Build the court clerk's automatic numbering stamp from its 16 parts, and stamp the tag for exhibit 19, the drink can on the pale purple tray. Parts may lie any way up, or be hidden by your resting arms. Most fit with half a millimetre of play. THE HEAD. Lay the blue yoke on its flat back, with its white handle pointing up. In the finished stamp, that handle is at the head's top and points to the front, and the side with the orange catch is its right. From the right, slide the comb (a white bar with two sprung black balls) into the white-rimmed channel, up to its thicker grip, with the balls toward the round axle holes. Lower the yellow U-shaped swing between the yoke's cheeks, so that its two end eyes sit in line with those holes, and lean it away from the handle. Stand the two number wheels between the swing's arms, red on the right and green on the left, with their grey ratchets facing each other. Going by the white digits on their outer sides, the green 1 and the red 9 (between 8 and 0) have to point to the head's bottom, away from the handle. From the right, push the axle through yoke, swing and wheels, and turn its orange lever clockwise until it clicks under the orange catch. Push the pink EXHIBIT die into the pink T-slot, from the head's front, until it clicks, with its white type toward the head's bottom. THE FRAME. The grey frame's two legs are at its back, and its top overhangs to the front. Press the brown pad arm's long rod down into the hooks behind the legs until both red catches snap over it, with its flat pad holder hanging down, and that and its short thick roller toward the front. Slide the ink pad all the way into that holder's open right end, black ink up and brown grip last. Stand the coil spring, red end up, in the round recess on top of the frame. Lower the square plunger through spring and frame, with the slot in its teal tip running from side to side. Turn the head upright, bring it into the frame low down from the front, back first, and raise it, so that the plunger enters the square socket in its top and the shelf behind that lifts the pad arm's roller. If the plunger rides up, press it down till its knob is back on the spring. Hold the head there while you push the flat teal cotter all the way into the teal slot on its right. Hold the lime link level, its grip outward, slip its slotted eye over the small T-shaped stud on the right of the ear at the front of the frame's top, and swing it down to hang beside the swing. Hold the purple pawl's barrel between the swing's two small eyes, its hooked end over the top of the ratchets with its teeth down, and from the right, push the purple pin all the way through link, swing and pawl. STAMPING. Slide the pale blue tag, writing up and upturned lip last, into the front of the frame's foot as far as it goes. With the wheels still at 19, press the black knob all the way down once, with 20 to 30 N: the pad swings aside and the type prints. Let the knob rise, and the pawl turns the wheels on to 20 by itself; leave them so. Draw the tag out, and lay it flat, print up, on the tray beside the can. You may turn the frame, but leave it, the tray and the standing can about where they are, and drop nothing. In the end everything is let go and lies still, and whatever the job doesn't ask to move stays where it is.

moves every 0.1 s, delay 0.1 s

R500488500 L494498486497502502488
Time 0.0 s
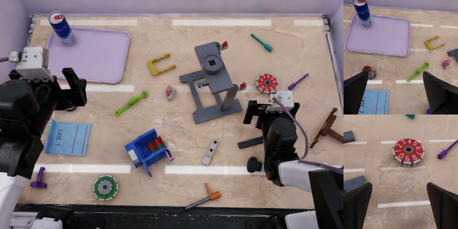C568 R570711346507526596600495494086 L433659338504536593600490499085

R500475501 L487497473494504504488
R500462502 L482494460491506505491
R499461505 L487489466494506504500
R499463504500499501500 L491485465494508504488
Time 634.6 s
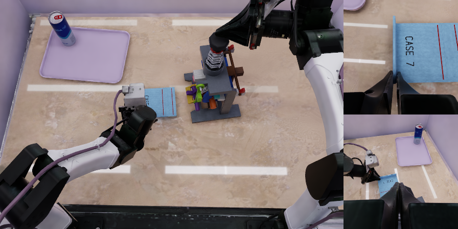C568 R523639359402510518518500598000 L473719342493554584600501508004

L504499506504490501498
L503499505504491501498
L502498505505492501498
L504497506506492500498
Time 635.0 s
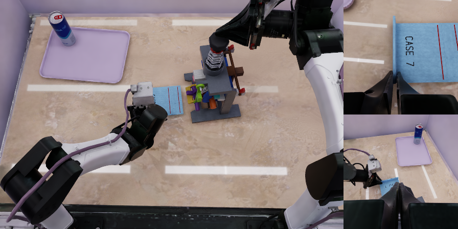C568 R523639359402510518518500598000 L477720343492554584600500510004

L500496505505493500498
L500494505505493500498
L501495505505494500498
L503496505505494501498
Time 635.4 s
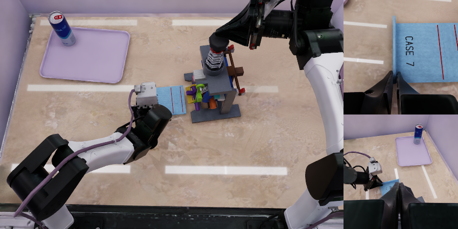C568 R523639359402510518518500598000 L479721344492554584600500510004

L503498504505494501498
L503498503504494501498
L500497503504494500498
L497497502504494500498
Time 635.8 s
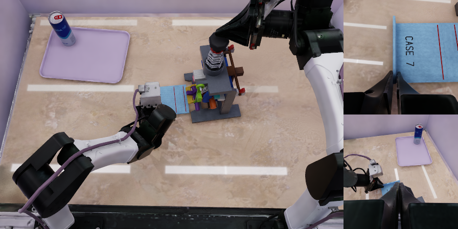C568 R523639359402510518518500598000 L482722344492553585600500510004

L495497501503494501498
L495497501503495501498
L495497501503495501498
L495497501503495501498
L494497501503495501498
L495497502503495501498
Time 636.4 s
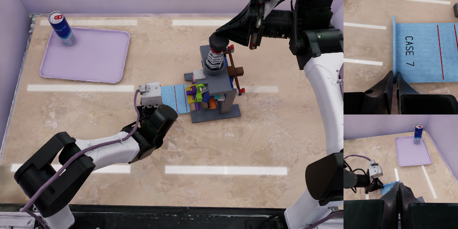C568 R523639359402510518518500598000 L481722344490552585599500512003

L495497502502496501498
L497497502
L499498501
hold
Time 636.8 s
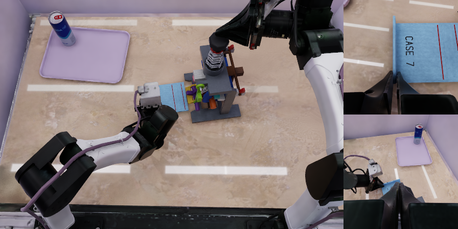C568 R523639359402510518518500598000 L480721345487550585599500515004

hold
hold
hold
hold
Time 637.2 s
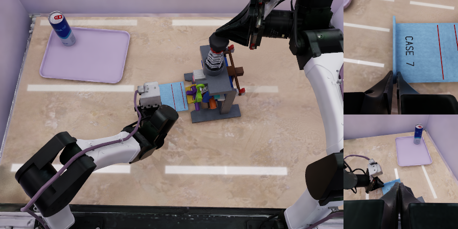C568 R523639359402510518518500598000 L480721345486550585599501515004

hold
L505502500
L509503500
L512505500
L511507500
L505505500500500500514
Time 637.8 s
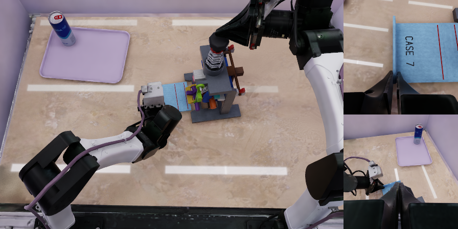C568 R523639359402510518518500598000 L484722345488550585599500514003

L500503500500499500506
L498501500
L498501500
L498501500
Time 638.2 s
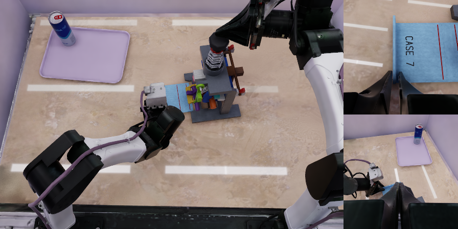C568 R523639359402510518518500598000 L484722345488551585599500514008

L498501500
L498501500
L499500501501500500500
L501498503502501500500
L505496504505500500500
L509494506509500500500
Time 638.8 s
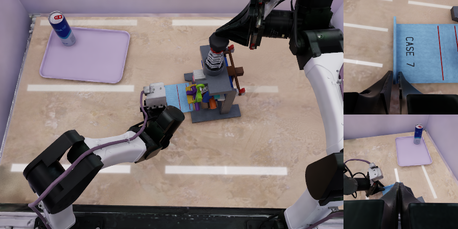C568 R523639359402510518518500598000 L484722345488550586599499515008

L512495506510500501500
L514495505510501502500
L510495504507501502500
L508495504506501501500
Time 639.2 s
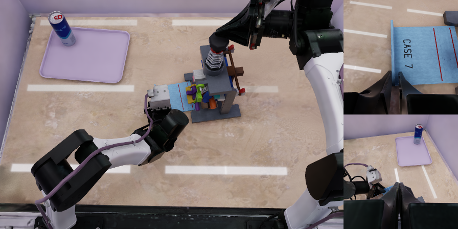C568 R523639359402510518518500598000 L488722346487543589599499515008

L509495503505501501500
L510497503505501501500
L511498501504502501500
L506500501502501501500
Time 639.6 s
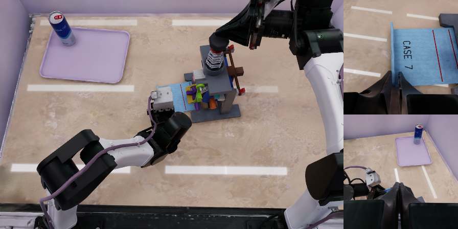C568 R523639359402510518518500598000 L490722346487540591599499515008

L502500500500501501500
hold
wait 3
L506495504506500502500
L512490507512499503500
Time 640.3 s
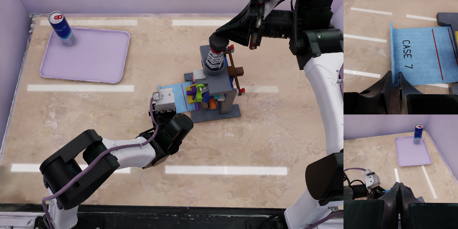C568 R523639359402510518518500598000 L490722346487539591599499515008

L517490507516499503500
L519490506517499503500
L519488506516499501500
L518488507514499500500
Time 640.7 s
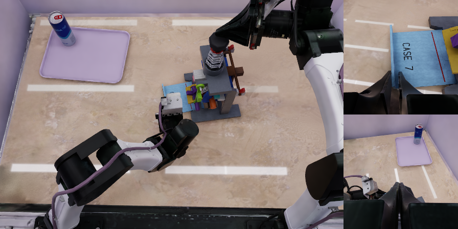C568 R523639359402510518518500598000 L495723347485527595599502515008

L513488506510499499500
L511490504507499498500
L510492503505500498500
L511495502504501499500
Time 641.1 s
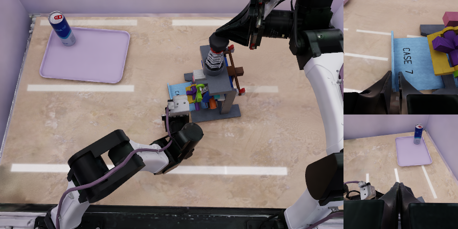C568 R523639359402510518518500598000 L499721348484519597599499516008

L511500501503502500500
L509501500
L505502499500501500500
L502502499
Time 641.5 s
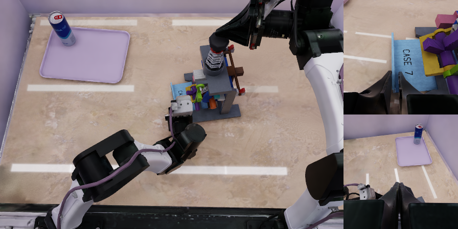C568 R523639359402510518518500598000 L501721349485518597599500516008

L501501499
L501502498
L501502498
L501502498
L501502498
L501502498
L501502498
L501502499
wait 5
L503503499499500501500
L506505499498500502500
L508505500
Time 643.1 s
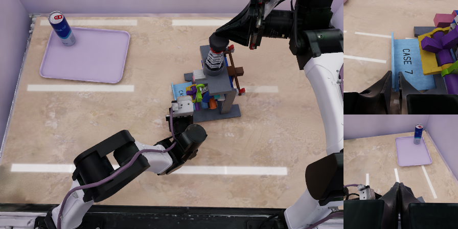C568 R523639359402510518518500598000 L502722348485518597599500515008

L510502503
L506499507
L502500509
L499500507
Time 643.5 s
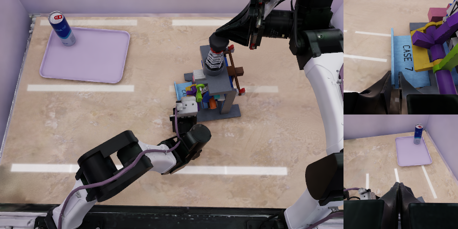C568 R523639359402510518518500598000 L504723348485519597599501515008

L499499508
L500499509
L503498507
L504498504501500500500
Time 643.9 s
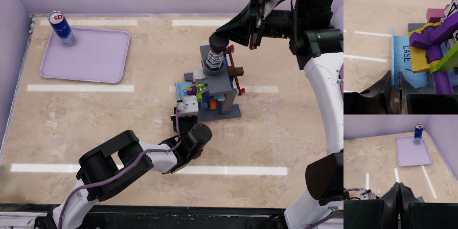C568 R523639359402510518518500598000 L505723349485519597599501515008

L504497503
L502498503
L502497504
L502498504
L501498504
L502497504
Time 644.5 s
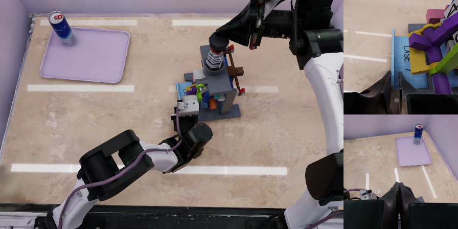C568 R523639359402510518518500598000 L505723349484518597599501516008

L502498503
L502498503
L502497502
L501498502
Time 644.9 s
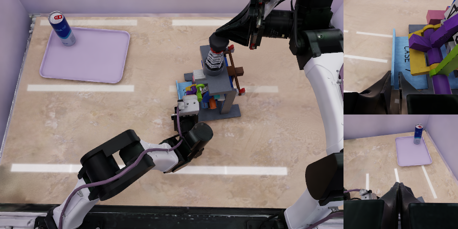C568 R523639359402510518518500598000 L505723350484518597599501516008

L501498502
L501498501
L502498501
L502498500
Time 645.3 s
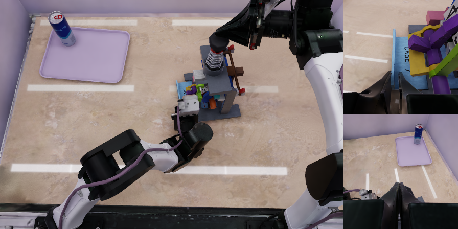C568 R523639359402510518518500598000 L505723350484518597599501516008

L502498501
L502499501
L501498501
L501498500
L502499500
L502499500
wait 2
R496504499501499500500
R493508499502498499500
R493509499502498499500
R495509499
R495511499
R495511499
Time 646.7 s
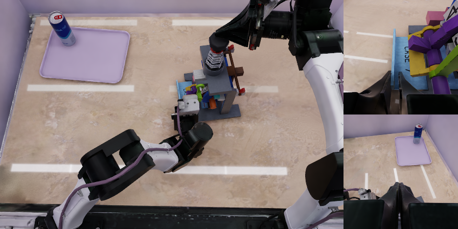C568 R523641359402510518518499598000 L505723350484518597599501516008

R495509499
R495507498
R495506498
R498505499500500500500
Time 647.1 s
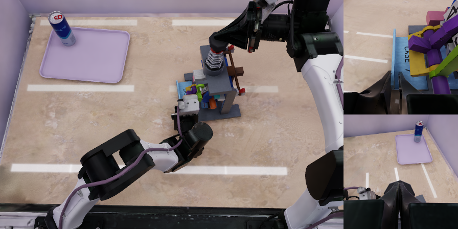C568 R523643359402511518518499598000 L505723350484518597599501516008

R501504500
R500504500
R500504499
R499505499
R499505499
R500504499
R500504499
R500504499
R499504499
R500504499
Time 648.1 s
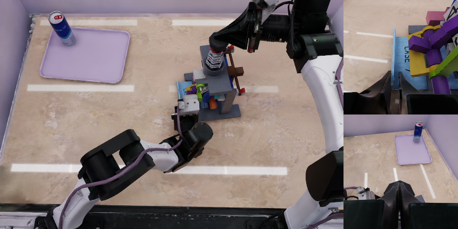C568 R523643359402510518518498598000 L505723350484518597599501516008

R500504500
R500504500
R500504499
R500504500
R501523502490502498500
R502543504483504497500
R502559504480505496500
R503575504476506495500
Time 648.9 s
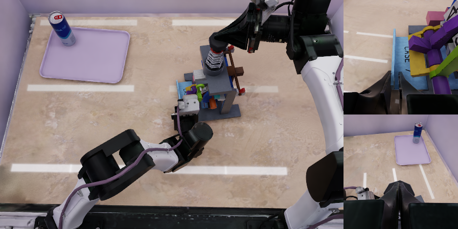C568 R523644359402510518518496598000 L505723350484518597599501516008

R503587504472506494500
R504598503468506494500
R508637494449510489500
R512672486433514484500
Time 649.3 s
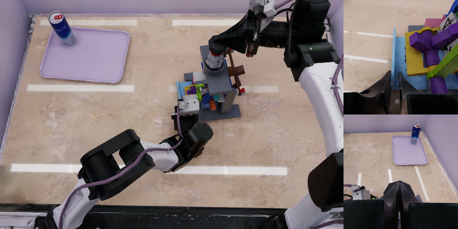C568 R523649359402509518518492598000 L505723350484518597599501516008

R512660485434513484500
R511641482438512485500
R511631482441511486500
R511631482441511486500
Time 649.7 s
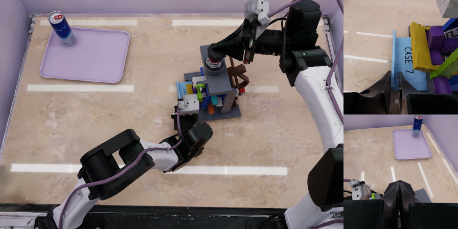C568 R523654359402511519519496598000 L505722350484518597599501516008

R511631482441511486500
R511631482441511486500
R511631482441511486500
R511631482441511486500
R511631482441511486500
R511631482441511486500
R511631482441511486500
R511631482441511486500
R511631482441511486500
R500500500500500500500
hold
R500500502
R500513505492502499500
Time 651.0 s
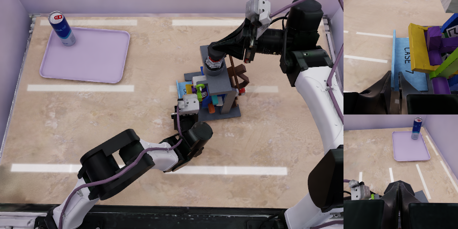C568 R523651359402508519518490598000 L505722350484518597599501516008

R500522506488502498500
R501529506486503498500
R501531506486503498500
R501531507486503498500
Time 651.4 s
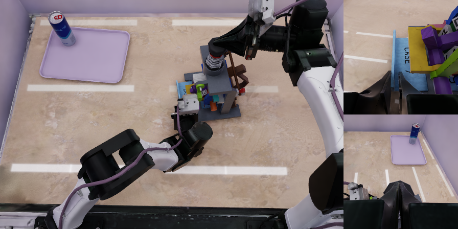C568 R523648359402507519518487598000 L505722350484518597599501516008

R501532506486503497500
R501533507485503497500
R501534507484503497500
R501534507484503497500
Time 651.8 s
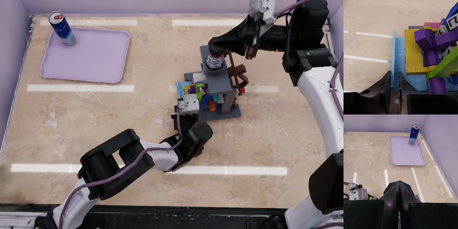C568 R523648359402507519517486597000 L505722350484518597599501516008

R501534507484504497500
R501535507484504497500
R501535507484504497500
R502535507484503497500
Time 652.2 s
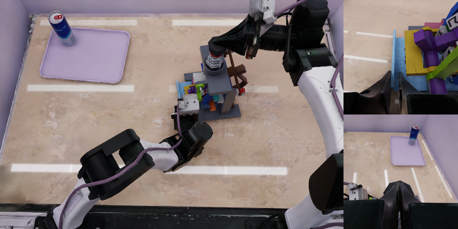C568 R523647359402507519517486597000 L505722350484518597599501516008

R502528506480503498500
R502520506476502498500
R502513508474502498500
R502508508475502498500
R503506506479501498500
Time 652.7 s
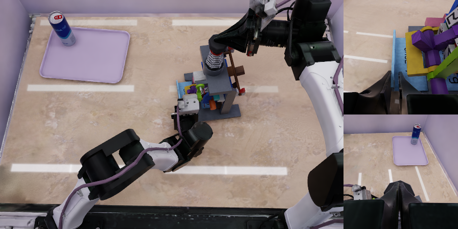C568 R523644359402509517517495598000 L505722350484518597599501516008

R505504505482501498500
R511505495486501498500
R516504487490501499500
R519503482493501499500
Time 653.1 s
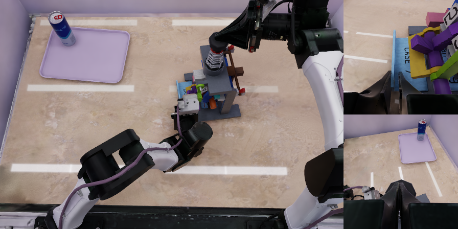C568 R524643358402512516517505598000 L505722350484518597599501516008

R517502482494502499500
R515501485495502499500
R512500488
R512499490
